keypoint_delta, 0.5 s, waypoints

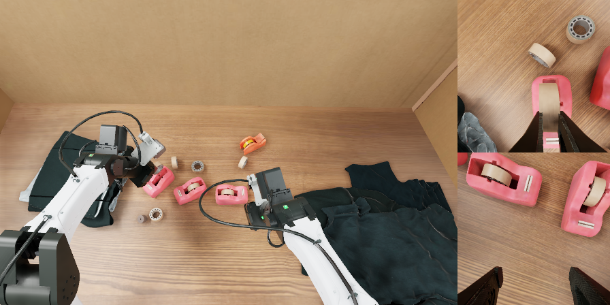R 98 768 250, -13 93 34, 95 2 31, 57. L -219 779 385, 34 85 41, 73 3 -68, 15. Camera 889, 1 87 49, 100 -2 0

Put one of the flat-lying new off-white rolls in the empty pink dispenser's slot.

R503493502498499508507497508 L504509500496502498505503491
